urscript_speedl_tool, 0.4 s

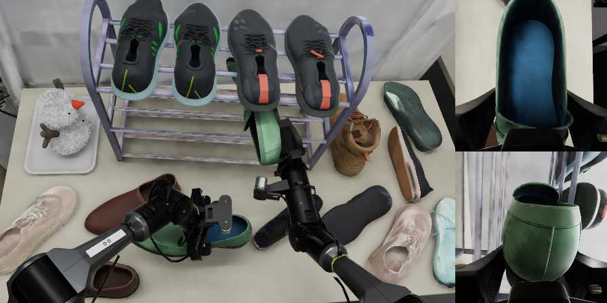R 196 760 407, -18 -3 98, -14 -99 -6, 66. L 29 914 232, 35 94 1, 2 0 -100, 84. Camera 1046, 8 90 44, 100 -9 0

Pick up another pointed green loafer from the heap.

speedl(in_tool([-0.058, -0.023, 0.039, 0.03, -0.35, 0.33]), a=5) # right
rq_move(184) # right
speedl(in_tool([0.000, 0.000, 0.000, 0.00, 0.00, 0.00]), a=5) # left
rq_move(146) # left
